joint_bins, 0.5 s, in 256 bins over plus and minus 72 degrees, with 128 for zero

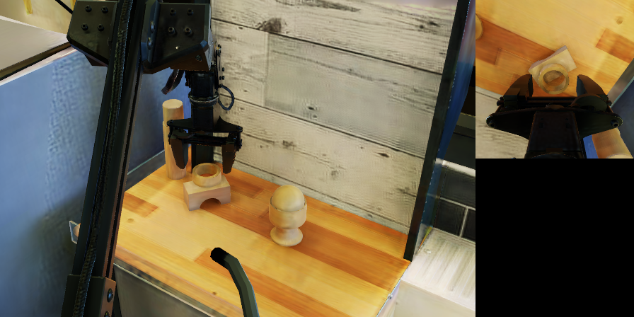R joints 30 50 -29 1 67 3, 394 225 64, 0 0 -100, -44 90 0, 56. Camera -125 -213 507, 67 50 -55, 59 -81 0

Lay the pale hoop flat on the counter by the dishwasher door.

128 132 127 126 125 128 255
